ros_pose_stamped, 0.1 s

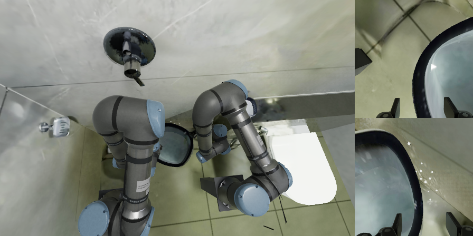R 418 -183 378, 27 42 -87, 68 -72 -14, 60. L 247 109 389, -11 4 -99, 76 -64 -11, 60. Camera 142 11 1489, 33 -8 -94, -10 -99 5
right_pose: {position: {x: 0.4181, y: -0.1825, z: 0.3775}, orientation: {x: -0.905, y: -0.339, z: -0.206, w: 0.153}}
right_gripper: {position: 0.0595}
left_pose: {position: {x: 0.2471, y: 0.1088, z: 0.3885}, orientation: {x: -0.905, y: -0.422, z: 0.039, w: 0.042}}
left_gripper: {position: 0.0600}

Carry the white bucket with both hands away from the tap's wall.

right_pose: {position: {x: 0.4213, y: -0.1742, z: 0.3507}, orientation: {x: -0.888, y: -0.354, z: -0.236, w: 0.174}}
right_gripper: {position: 0.0594}
left_pose: {position: {x: 0.2427, y: 0.1046, z: 0.3588}, orientation: {x: -0.913, y: -0.406, z: 0.016, w: 0.037}}
left_gripper: {position: 0.0598}
